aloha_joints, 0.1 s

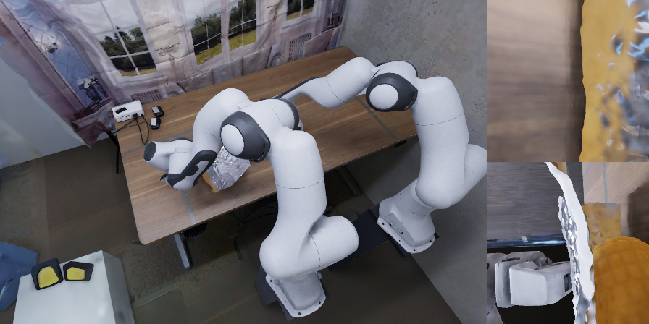R joints 12 47 22 -107 108 122 -22, 491 227 109, 2 99 -12, -5 -12 -99, 3. L joints -6 40 33 -116 -56 123 111, 496 433 40, -1 -44 -90, 0 -90 44, 46. Camera -74 467 1017, 48 -22 -85, -41 -91 0
[-0.107, 0.703, 0.575, -2.032, -0.983, 2.141, 1.946, 0.59, 0.214, 0.826, 0.383, -1.869, 1.887, 2.132, -0.389, 0.04]

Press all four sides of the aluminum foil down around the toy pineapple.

[-0.103, 0.700, 0.576, -2.035, -0.983, 2.137, 1.949, 0.61, 0.279, 0.776, 0.355, -1.862, 1.819, 2.299, -0.294, 0.33]
